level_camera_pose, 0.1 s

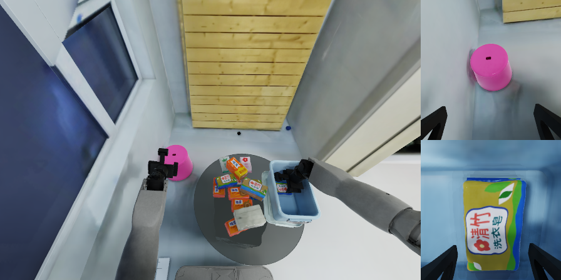R 406 878 375, -15 99 1, 5 -1 100, 73. L -235 741 434, -8 62 78, 99 15 -1, 89. Base. Camera 943, -1 78 62, 100 1 0
R602720344485599501505499600073 L441685359492562578599515499089 B500500500

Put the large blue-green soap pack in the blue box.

R601710343485599501505500600074 L441685359492563578599515499089
